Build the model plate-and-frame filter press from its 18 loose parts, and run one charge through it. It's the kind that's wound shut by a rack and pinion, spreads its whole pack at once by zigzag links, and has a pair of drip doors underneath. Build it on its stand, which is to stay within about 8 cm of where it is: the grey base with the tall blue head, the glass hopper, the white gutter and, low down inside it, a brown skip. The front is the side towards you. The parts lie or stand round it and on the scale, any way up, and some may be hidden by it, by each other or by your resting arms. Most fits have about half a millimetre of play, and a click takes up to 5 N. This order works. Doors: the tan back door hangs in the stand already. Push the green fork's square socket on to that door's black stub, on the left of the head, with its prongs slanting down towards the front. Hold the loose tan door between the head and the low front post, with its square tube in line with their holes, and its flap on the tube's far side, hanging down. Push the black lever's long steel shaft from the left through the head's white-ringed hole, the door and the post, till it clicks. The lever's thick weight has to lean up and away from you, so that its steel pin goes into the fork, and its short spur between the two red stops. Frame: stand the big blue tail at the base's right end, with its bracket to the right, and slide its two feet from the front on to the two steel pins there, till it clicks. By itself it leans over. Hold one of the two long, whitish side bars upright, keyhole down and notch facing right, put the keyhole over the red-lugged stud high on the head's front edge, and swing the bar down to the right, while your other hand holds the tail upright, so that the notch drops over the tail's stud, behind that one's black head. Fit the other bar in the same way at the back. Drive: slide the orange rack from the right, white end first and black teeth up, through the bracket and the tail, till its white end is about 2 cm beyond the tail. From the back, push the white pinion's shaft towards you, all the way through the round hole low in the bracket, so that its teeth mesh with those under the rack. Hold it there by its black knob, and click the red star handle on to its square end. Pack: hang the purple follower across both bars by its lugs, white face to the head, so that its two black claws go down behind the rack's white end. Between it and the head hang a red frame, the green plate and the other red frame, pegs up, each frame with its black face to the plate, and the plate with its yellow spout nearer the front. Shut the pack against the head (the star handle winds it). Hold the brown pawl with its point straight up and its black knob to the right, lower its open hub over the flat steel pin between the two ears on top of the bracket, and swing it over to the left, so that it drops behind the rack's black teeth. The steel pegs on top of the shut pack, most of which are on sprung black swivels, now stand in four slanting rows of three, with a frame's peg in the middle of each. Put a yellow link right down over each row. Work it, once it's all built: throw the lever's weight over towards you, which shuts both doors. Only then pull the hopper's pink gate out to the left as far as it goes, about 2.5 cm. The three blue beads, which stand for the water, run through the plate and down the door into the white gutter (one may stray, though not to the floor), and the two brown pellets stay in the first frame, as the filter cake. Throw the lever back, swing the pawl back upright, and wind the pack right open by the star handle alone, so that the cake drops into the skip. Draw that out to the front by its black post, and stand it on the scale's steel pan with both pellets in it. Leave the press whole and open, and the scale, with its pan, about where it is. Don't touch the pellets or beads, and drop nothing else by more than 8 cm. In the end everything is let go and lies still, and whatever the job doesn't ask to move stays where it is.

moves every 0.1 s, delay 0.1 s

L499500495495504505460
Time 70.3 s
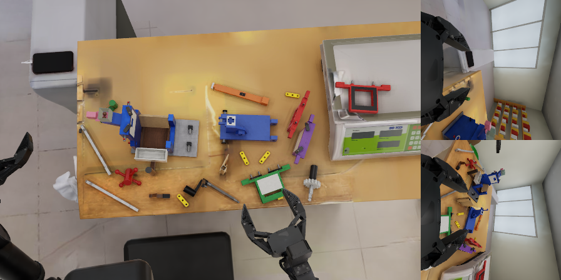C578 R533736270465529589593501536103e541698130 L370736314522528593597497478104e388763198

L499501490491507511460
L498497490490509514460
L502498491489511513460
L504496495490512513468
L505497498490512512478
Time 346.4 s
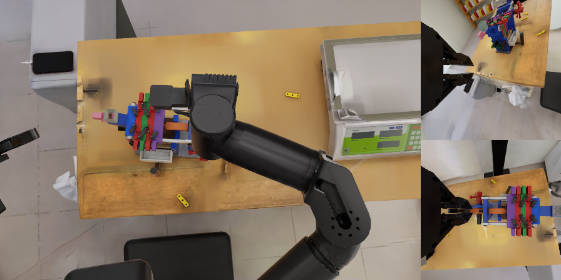C578 R502728310504600499507501600010e555658256 L390724303528582551410541483021e328684205

R498503500499500480491
R498503500499500480491
R499503500498500481491
R499504500498500481491
R499504500499500480491e443487502
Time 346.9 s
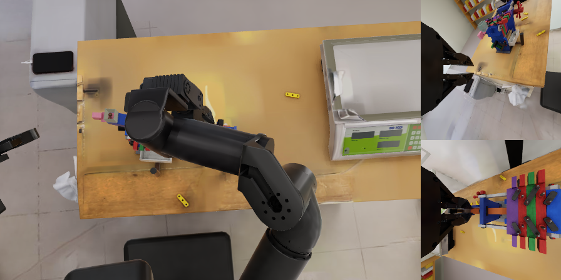C578 R501730310538593496507501600010e532650262 L390724303528582551410541483021e328684205

R499504500499499480491e441490500
R500502500499499487514
R500500500500500496512
R500499500500500500510
hold
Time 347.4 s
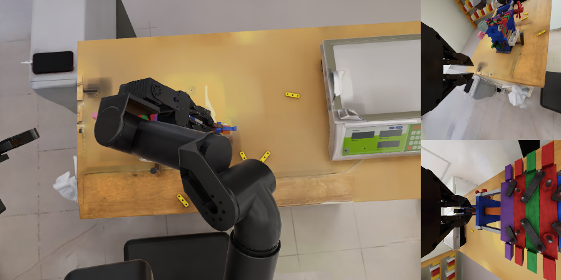C578 R501731311556583496507501600018e514647263 L390724303528582551410541483021e328684205

hold
hold
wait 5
R493490500
R486480501
R482474503
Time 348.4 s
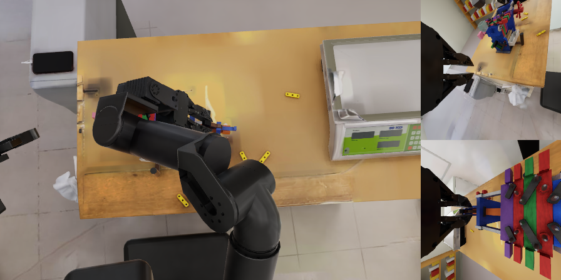C578 R499728310556583495507501600020e514645262 L390724303528582551410541483021e328684205

R482473503
R496481509502502506500
R509490515503504513500e527493496
R523501517503505514508e540499498
R528507517503503512508
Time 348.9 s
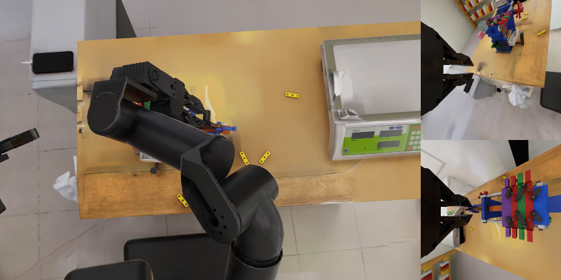C578 R497720314546588496510500600021e516642259 L390724303528582551410541483021e328684205

R531513515501503511506
R521510509500503508500
R520511509500502506500
R525514512501502507500
R532516514501503508500
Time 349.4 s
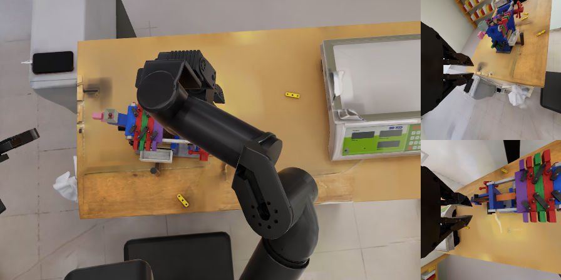C578 R509725321532595497513499599027e533645259 L390724303528582551410541483021e328684205

R523512510500502505500
R523512510500502504500
R526515513501502505500
R534518514501503506500
R524513509500502504500
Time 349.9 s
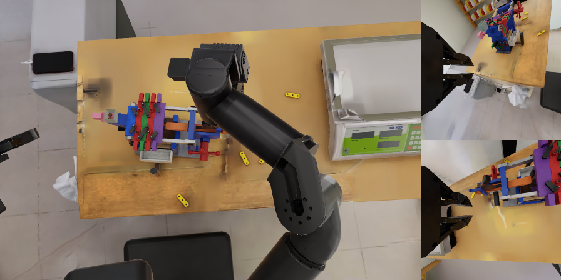C578 R522731328522598497516499599027e544651259 L390724303528582551410541483021e328684205

R523513509
R526515512500501502500
R533519513
R525514509
R523515509
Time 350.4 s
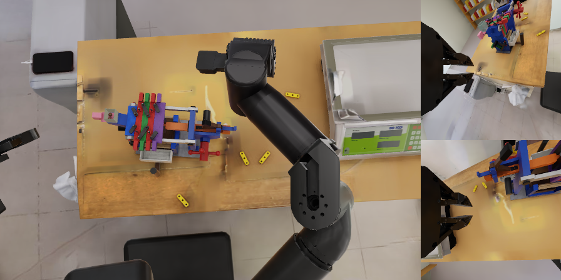C578 R534738333517598497518500598027e551658259 L390724303528582551410541483021e328684205

R527517512
R533520512
R524515508e507516502
R524515508e507517503
R525519510
